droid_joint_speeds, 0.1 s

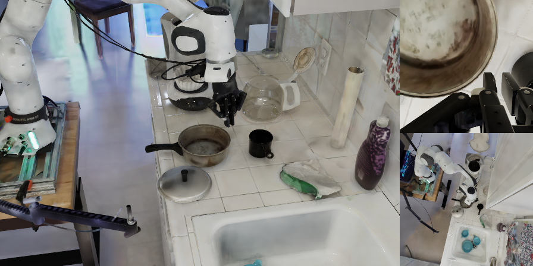R joints 14 29 -40 -102 20 133 37, 636 -262 117, 11 -11 -99, 93 35 7, 9. Camera 351 -1324 870, 14 80 -59, 98 -18 0

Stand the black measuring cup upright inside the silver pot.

[-0.25, 0.26, 0.17, 0.52, 0.00, -0.22, -0.14, 0.67]
